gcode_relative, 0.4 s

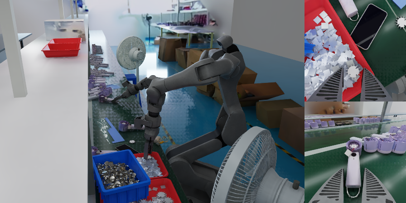R 589 -632 28, 82 -23 -52, -27 -96 0, 57. L 295 291 43, 12 -5 -99, -34 -94 0, 53. Base. Camera 285 1575 816, -1 -94 -34, -100 1 0

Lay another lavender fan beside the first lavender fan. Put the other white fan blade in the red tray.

T1 G91 G1 X-3.7 Y2.0 Z4.3 A0.0 B0.3 C0.1 S57.9
T2 G91 G1 X0.4 Y-0.3 Z3.4 A0.0 B0.1 C0.3 S54.0
